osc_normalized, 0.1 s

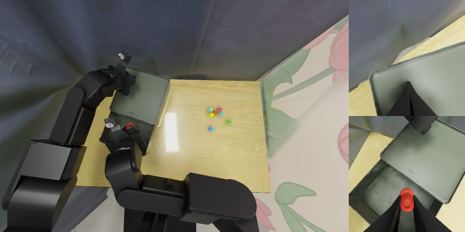R 580 31 272, 60 21 -77, 32 -95 -1, 18. L 788 38 226, 47 -35 -81, -60 -80 -1, 0. Base. Camera 559 -136 752, 14 1 -99, 0 -100 -1

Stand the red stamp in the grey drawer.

[-0.004, 0.067, -0.099, -0.050, 0.102, 0.031, 0.91, 0.000, 0.000, 0.000, 0.000, 0.000, 0.000, 1.00, 0.000, 0.000, 0.000]
